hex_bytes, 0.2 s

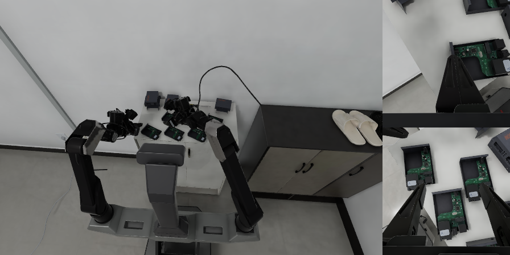R -115 807 666, -62 61 50, 62 -1 78, 70. L -279 870 671, 49 56 67, 80 2 -60, 0. Camera 934, 0 80 60, 100 0 0

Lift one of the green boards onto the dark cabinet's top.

78265A9C98CF7C2773585800800800800800800FFF
